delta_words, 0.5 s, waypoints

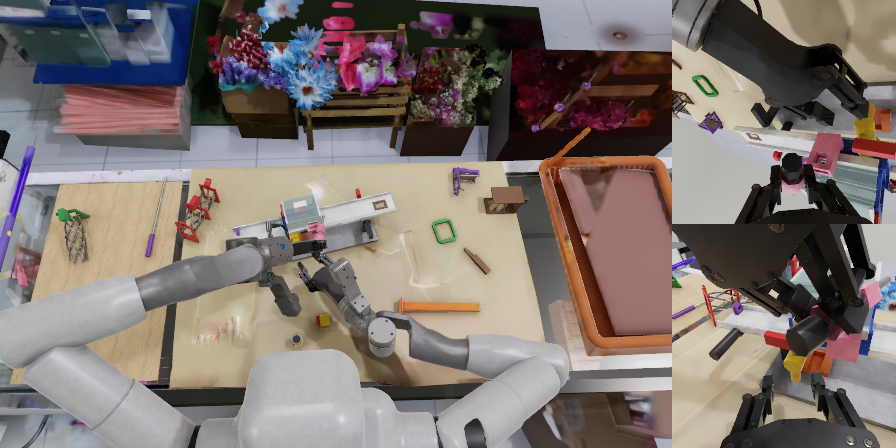R -71 1019 348, -64 21 74, 76 7 64, 36. L -47 943 363, 47 79 40, -88 45 13, 22. Camera 1125, -1 92 40, 100 1 0

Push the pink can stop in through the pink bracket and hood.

R right 0 open 1 L right 16 down 27 near 38 tipnear 5 ccw 11 tipleft 15 close 22
